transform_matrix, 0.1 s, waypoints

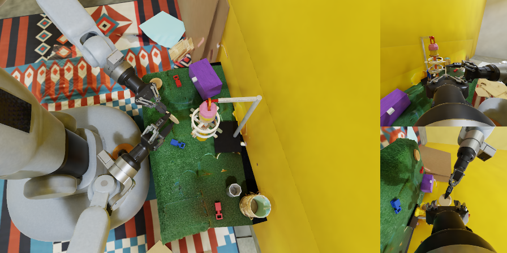R 411 26 190, 78 63 0, -6 7 100, 70. L 408 43 191, 60 -72 -34, -77 -63 -2, 2. Camera 422 -247 848, 7 34 -94, 98 -19 0
right matrix: -0.625 -0.055 0.779 0.411 0.776 0.066 0.627 0.026 -0.087 0.996 0.002 0.190; gripper: 0.070
left matrix: 0.203 -0.774 0.600 0.408 -0.276 -0.633 -0.723 0.043 0.940 -0.019 -0.342 0.191; gripper: 0.002

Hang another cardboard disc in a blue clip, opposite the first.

right matrix: -0.622 -0.050 0.781 0.404 0.778 0.073 0.624 0.017 -0.088 0.996 -0.006 0.190
left matrix: 0.203 -0.771 0.603 0.409 -0.275 -0.636 -0.721 0.044 0.940 -0.020 -0.341 0.191; gripper: 0.000
